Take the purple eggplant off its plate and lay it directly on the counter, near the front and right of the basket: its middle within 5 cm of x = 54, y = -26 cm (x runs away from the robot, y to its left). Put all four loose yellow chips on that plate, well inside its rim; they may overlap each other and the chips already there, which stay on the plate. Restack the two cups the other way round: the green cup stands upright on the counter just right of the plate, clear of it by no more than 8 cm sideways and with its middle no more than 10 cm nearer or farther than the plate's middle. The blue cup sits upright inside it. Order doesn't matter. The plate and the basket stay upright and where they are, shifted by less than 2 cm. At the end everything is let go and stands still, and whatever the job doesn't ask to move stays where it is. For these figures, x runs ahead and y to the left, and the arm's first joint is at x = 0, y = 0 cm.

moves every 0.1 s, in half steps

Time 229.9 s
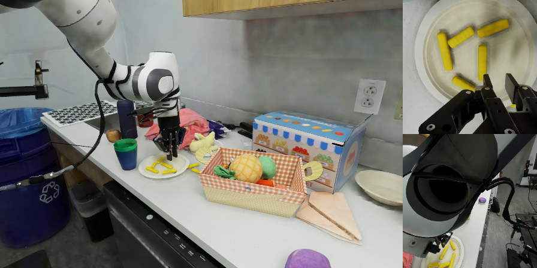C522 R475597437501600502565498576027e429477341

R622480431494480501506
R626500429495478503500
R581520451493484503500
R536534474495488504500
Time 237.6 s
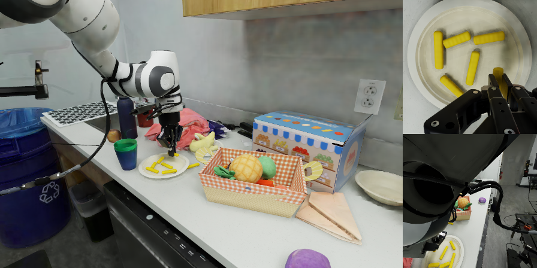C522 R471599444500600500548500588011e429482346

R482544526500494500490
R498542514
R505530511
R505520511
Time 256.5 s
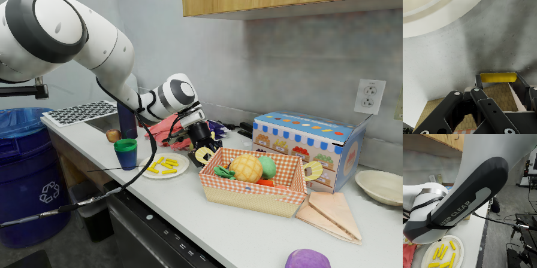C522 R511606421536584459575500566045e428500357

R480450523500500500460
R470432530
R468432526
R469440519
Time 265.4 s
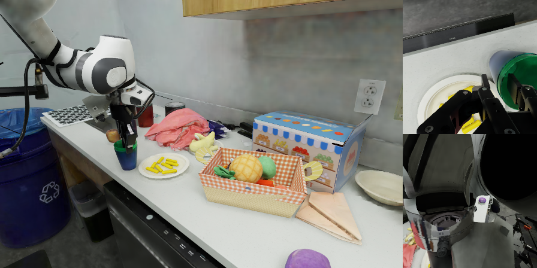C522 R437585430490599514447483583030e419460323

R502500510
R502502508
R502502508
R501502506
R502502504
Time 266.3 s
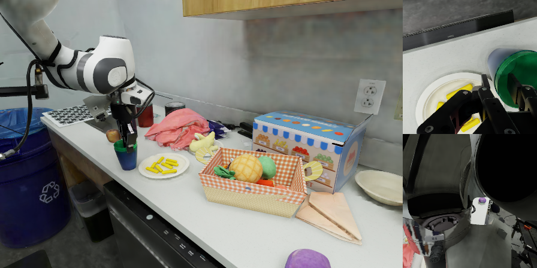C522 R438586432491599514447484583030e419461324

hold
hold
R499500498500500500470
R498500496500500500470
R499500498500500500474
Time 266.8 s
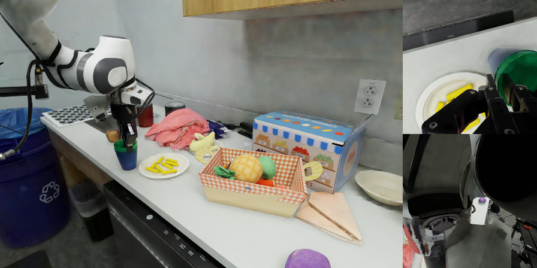C522 R438586432491599514447484583012e419461324

R499500498500500500483
R499500498500500500493
hold
R498484496
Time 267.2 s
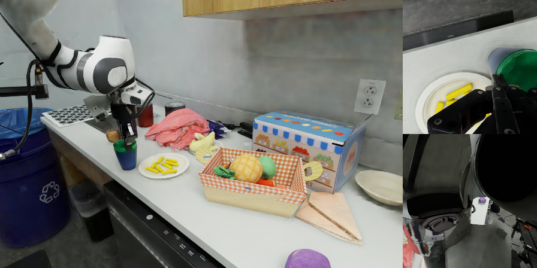C522 R438586432491599514447484583003e419461324

R498468496
R498440496
R498412496
R497390495
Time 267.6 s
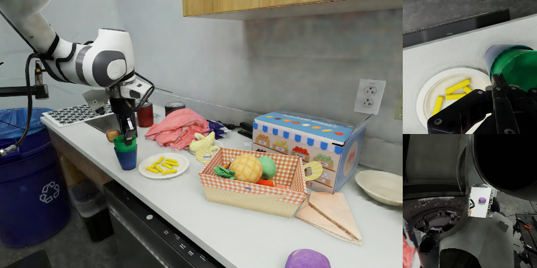C522 R438579433492599514447484583003e418460322

R497376493
R496398491
R495422489
R493458490
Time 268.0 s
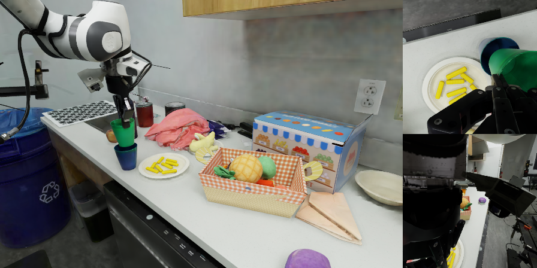C522 R438565433493599514447484583003e415456316

R494480492
R495492494
R493496494
R493496494
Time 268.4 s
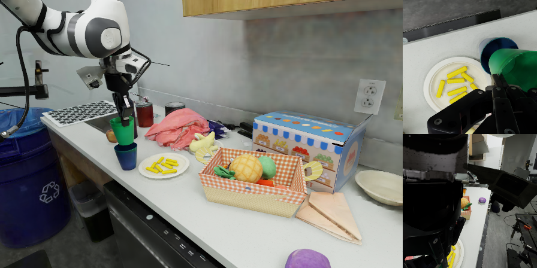C522 R438564432493599514447484583003e415456315

R494494496
R494494496
R496494497
R497494499
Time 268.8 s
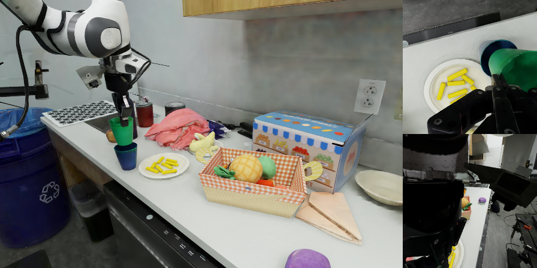C522 R438564432492599514447484584003e415456315

R499494498
hold
hold
hold
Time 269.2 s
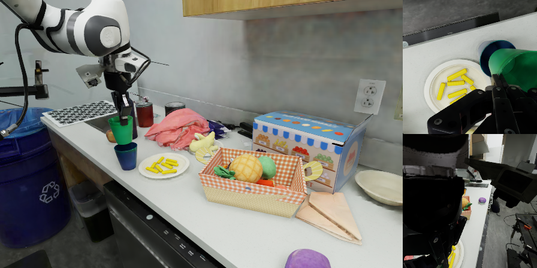C522 R437563432492599514448484584003e415456315

hold
hold
hold
hold
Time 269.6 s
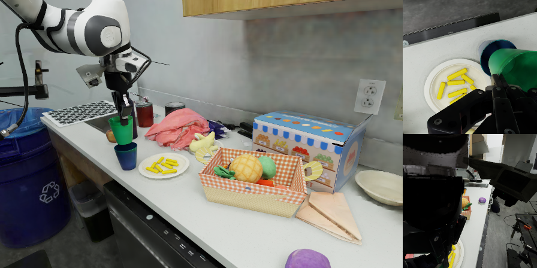C522 R438563432491599514447484583003e415456315

hold
hold
R515502486
R532502469
R568502439
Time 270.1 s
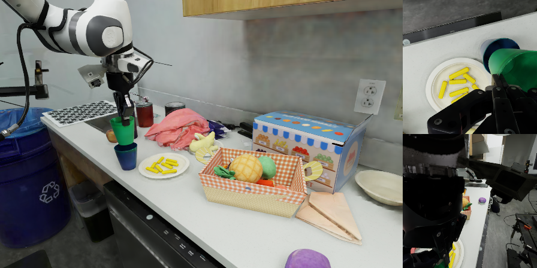C522 R440564430491599514447484583003e415456314

R597500410
R619502386
R626506374
R624516370
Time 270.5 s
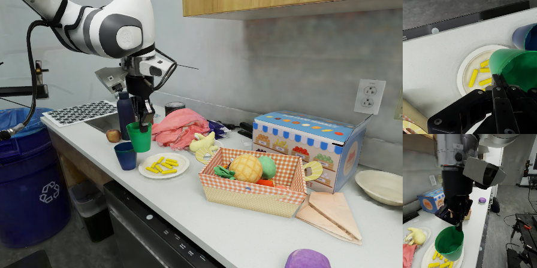C522 R458565416491599513447484583003e416454308

R619526373
R613542380
R612554387
R595572411
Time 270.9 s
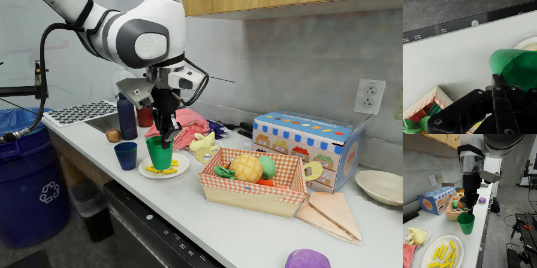C522 R476570397489599512447484583003e418453304

R578588432
R549592463
R530590488
R517572503
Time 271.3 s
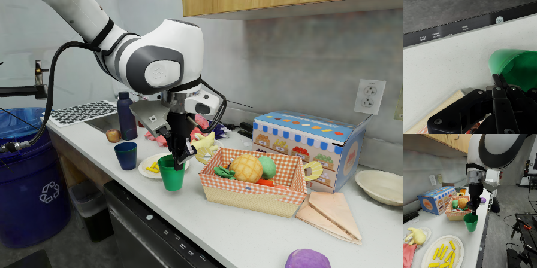C522 R483582389489599513447483583003e422454306

R513554509
R511536510
R511526510502500495498
R510516511502500495498
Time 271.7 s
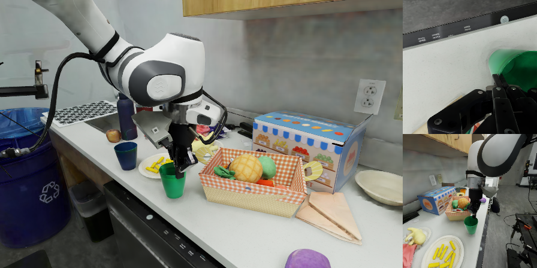C522 R483587388489599512447484583003e424456308

R510512511504500494498
R510510511504502494520
R510510511504502494520
R509510509502500495517
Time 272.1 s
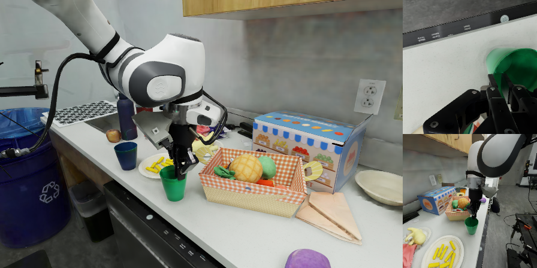C522 R484587389489599513447483583018e425456309

R509510509502500495508
R505510506
R504508505
R503506501
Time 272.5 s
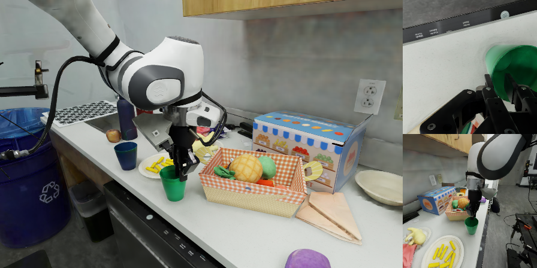C522 R484588390491599514447484583022e425456309

hold
R503498496
R503498496
R501496497
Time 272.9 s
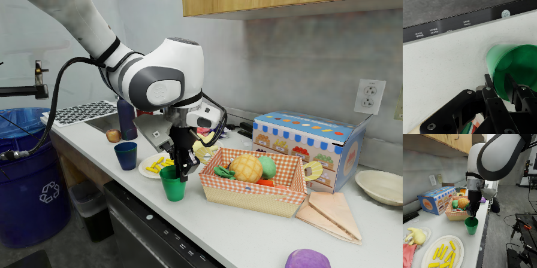C522 R485589390491599514447484583022e425456310

hold
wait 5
R500478500
R498460501
R486436509
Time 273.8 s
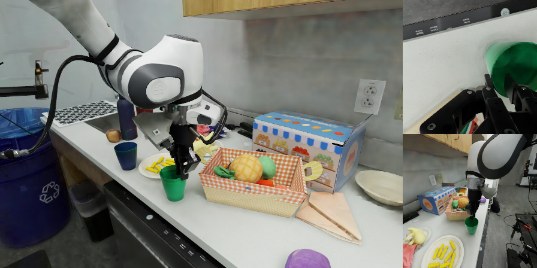C522 R485586390492599514446484583022e424456309

R471416518
R431434550497502504508
R396460580497502504508
R368488605497502504506
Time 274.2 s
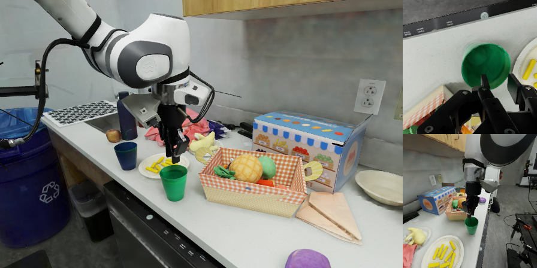C522 R476577398492599515446483582030e419454306

R355506615
R359510622
R369514626
R380516625
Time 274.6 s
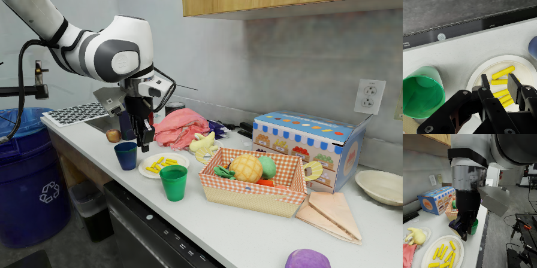C522 R453576414491599514445484582030e416455310

R388520624
R417520601
R444518578
R476516551
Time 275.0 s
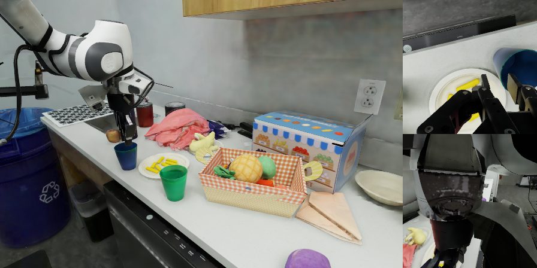C522 R439577427492599514445484582030e416457317

R495512531
R503510521
R503510516
R502510513
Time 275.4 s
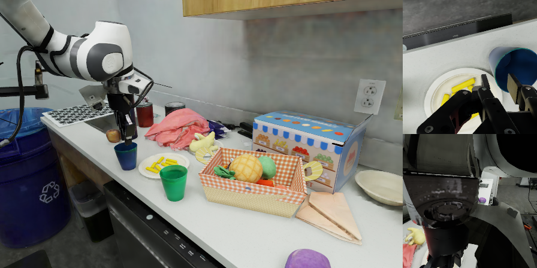C522 R438577429492599514446484582030e416458319

R503510512
R502510510
R502508508
R500504504
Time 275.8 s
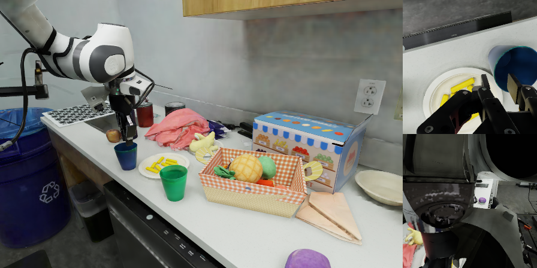C522 R439579430491599514447484583030e417458320

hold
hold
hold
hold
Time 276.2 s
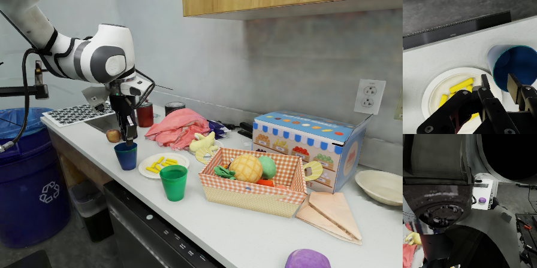C522 R439579431491599514447484583030e417459321

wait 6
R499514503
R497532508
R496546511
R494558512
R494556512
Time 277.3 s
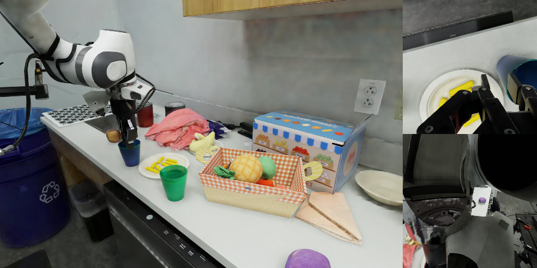C522 R438583431491599513447484583030e418460323

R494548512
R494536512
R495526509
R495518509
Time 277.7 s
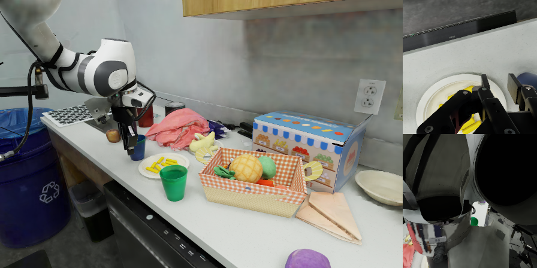C522 R438588431491599513447484583030e419462325

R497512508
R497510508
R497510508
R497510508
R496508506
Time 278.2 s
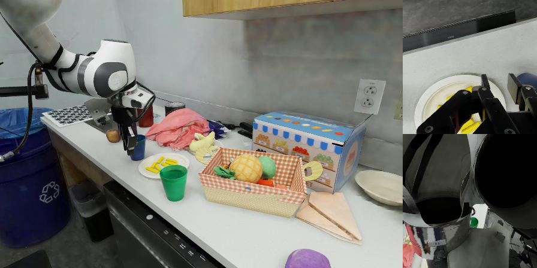C522 R437588432491599514447484583030e419462326

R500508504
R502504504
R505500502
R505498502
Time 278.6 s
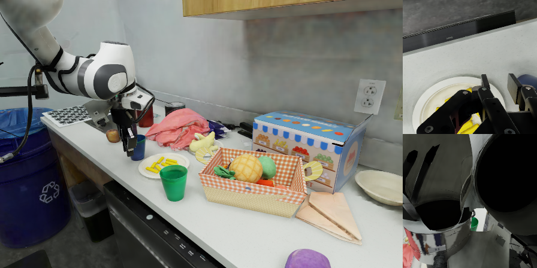C522 R437589432491599514447484583030e419462327

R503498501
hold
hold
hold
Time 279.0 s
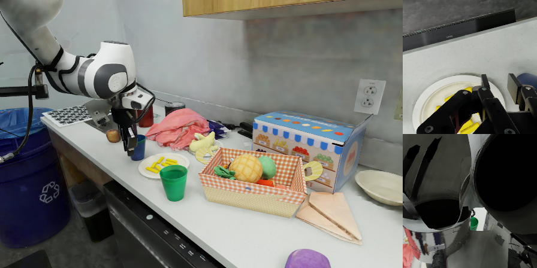C522 R437589433491599514447484583030e419462327

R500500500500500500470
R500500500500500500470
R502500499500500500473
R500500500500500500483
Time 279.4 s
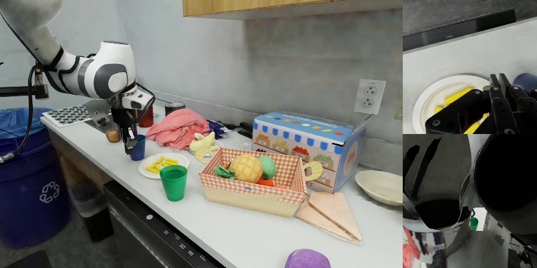C522 R438589432491599514447484583004e419462327

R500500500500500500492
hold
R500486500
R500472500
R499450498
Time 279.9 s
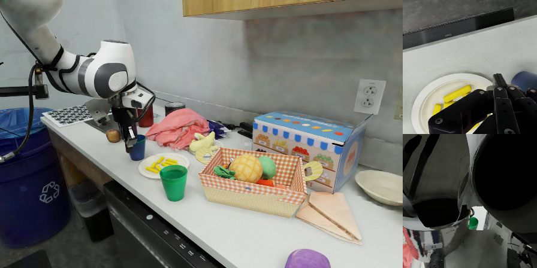C522 R438588434492599515447483583000e419462326

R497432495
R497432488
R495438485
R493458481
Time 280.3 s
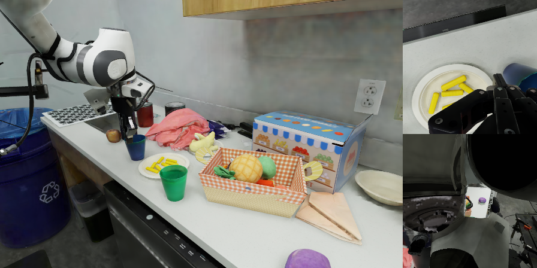C522 R438580435492598516447482583000e418460324

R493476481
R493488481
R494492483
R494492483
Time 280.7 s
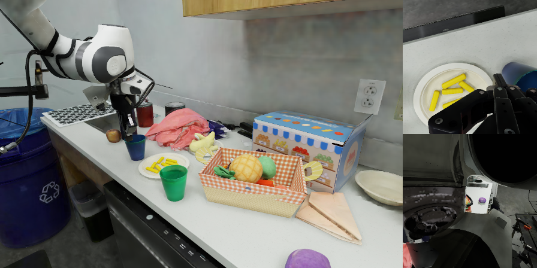C522 R438579434492598516447483583000e418460323

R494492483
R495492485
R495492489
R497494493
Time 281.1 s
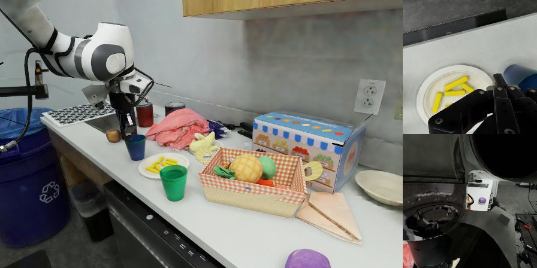C522 R438578433492599514447484583000e417459322

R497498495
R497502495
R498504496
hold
